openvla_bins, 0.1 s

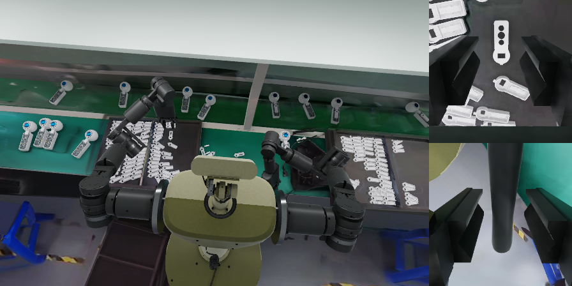R 293 251 1273, 23 63 74, 63 -67 38, 32. L -247 -93 1364, -2 48 88, 100 2 1, 32. Camera 1249, 2 -48 -88

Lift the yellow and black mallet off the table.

128 128 128 128 128 128 1 128 128 128 128 128 128 108
